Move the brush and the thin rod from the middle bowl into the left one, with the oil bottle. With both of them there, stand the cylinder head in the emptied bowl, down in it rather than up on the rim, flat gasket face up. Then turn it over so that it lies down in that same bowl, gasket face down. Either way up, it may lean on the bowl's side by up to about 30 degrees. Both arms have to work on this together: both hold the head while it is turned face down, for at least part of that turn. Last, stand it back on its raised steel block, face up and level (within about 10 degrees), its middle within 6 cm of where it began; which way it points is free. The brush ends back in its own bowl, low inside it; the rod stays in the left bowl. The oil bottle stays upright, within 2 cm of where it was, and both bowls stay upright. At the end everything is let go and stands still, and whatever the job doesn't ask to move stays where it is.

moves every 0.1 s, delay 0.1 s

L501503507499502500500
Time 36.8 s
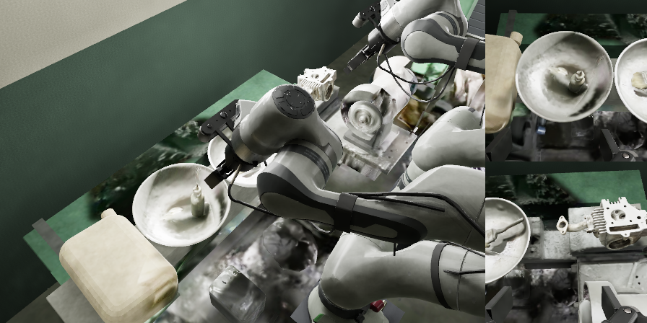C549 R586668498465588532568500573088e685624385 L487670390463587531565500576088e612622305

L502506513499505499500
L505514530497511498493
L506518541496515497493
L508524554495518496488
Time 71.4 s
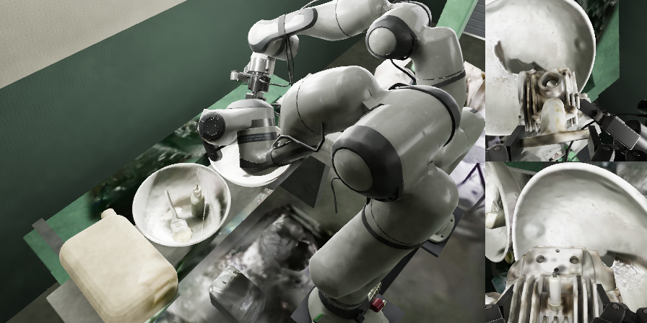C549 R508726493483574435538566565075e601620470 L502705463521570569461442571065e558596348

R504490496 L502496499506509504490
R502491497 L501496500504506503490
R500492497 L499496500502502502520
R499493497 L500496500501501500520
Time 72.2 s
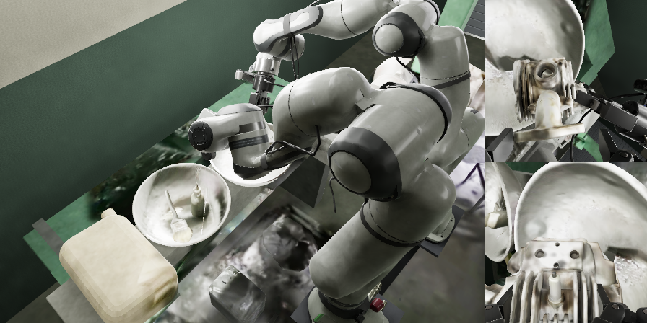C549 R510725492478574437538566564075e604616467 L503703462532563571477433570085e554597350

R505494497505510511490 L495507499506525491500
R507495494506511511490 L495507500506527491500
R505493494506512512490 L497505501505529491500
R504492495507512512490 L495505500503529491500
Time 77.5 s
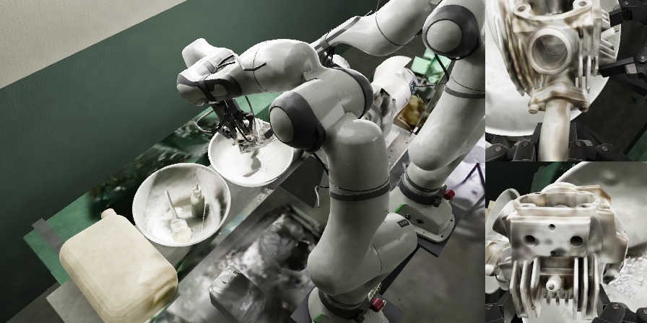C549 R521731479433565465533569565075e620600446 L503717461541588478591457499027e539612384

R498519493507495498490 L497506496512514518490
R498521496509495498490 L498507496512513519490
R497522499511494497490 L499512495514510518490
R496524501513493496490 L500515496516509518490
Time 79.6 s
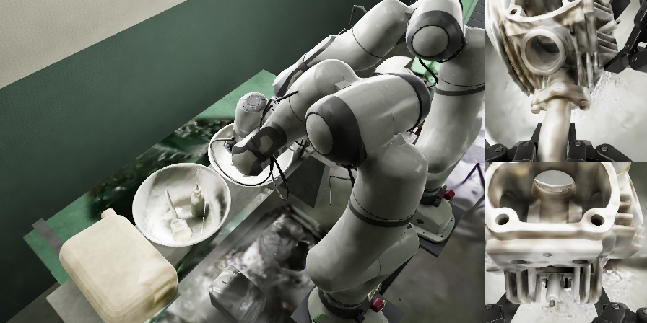C549 R519747480446583485524532592075e610605449 L499735458493595529595515473027e552600366

R500514503507499496490 L505509503504502503490
R501516503507498496490 L506512502505502503490
R501516504508499496490 L506512503505502503490
R500515506508499496490 L506510505505502503490
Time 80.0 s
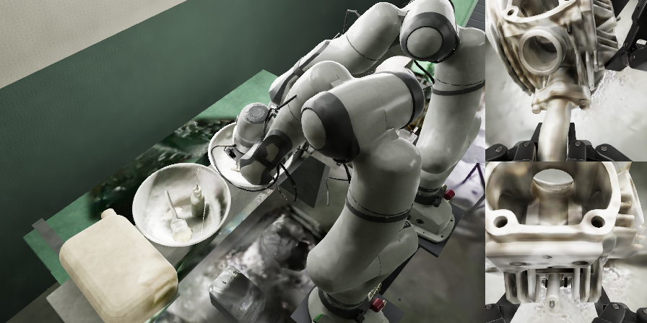C549 R519752480449586489525526593075e606607451 L498741458490594534594520472026e550602369

R500514505507499496490 L506509505504502503490
R500512504506499496490 L506506505504502502490
R501510505506499497490 L506503506504502502490
R501509505506499497490 L507502505503502501490
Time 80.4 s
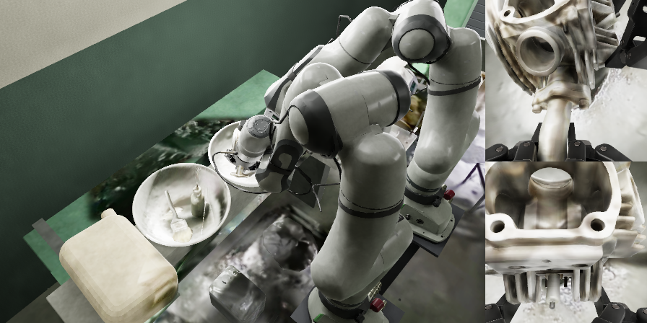C549 R519756481452588494526521594075e603609452 L498746458486591538592526472026e546604374

R501509505505499497490 L507501505503502501490
R501507505505499497490 L507499506
R502507504504498498490 L508499505
R503507504504498498514 L509498505501501499527
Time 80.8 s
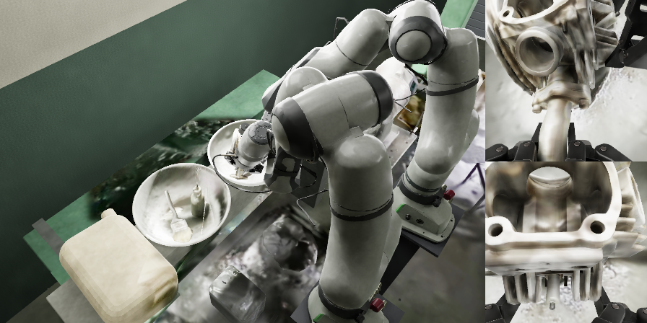C549 R518757481453588496527518595075e601610452 L497747458484590541592528472026e539606374

R503507504504498498510 L509498505501501499527
R503506503504498497510 L509498504500501499527
R505506501503498497505 L506499502500501499520
R506504500 L503500500500500500512
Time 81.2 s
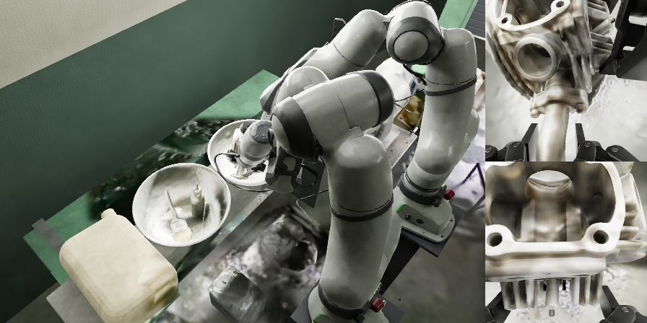C549 R518758482454589498526516595085e600611453 L499747460485590541592528472045e539606373

R504501502 L499501498
R502500501
R501501500
R501500499
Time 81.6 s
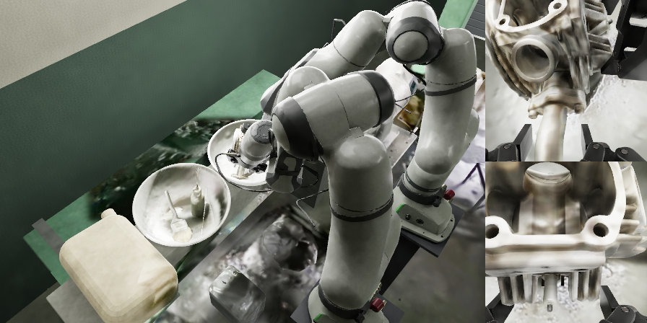C549 R519758482455589498526515596085e600611453 L500747459485590541592528472053e540606373

R500500500
hold
hold
R503496500 L500495498499500497500
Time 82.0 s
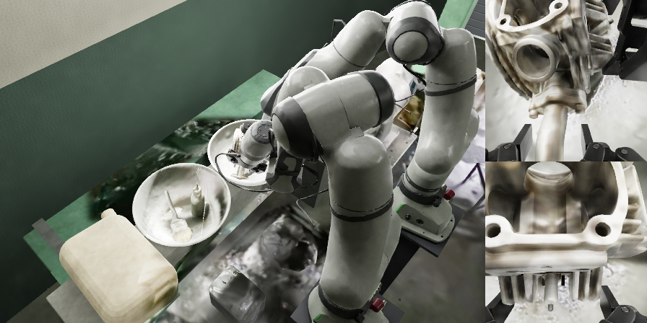C549 R519758482455589499525514596085e600611453 L500747459485590541592528472053e540606373

R505492500 L500491495499499494500
R509482500 L501480492498498489500
R511476500 L500476486497498486500
R511480500 L499480487496499487500
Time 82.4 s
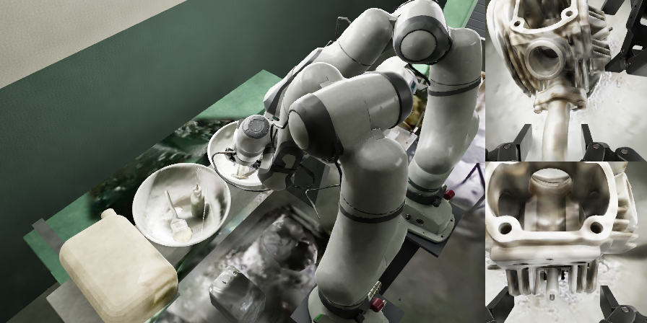C549 R521754482455589499526514596085e603608450 L500742457494592539595518474053e547602369

R508487499 L499486492498499491500
R503497500 L501497498499499497500
hold
hold
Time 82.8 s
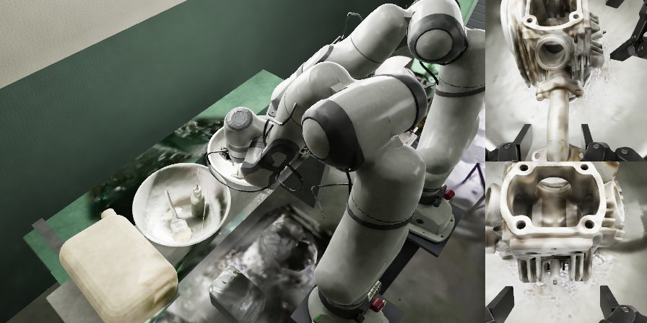C549 R524749482455589499526514596085e609604446 L499737454503593537596507475053e550600364

hold
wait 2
R497502500498499500500 L501504501499499498500
R494503500496498499500 L501507503499498496500
R489507502493497498500 L500515506498498495495
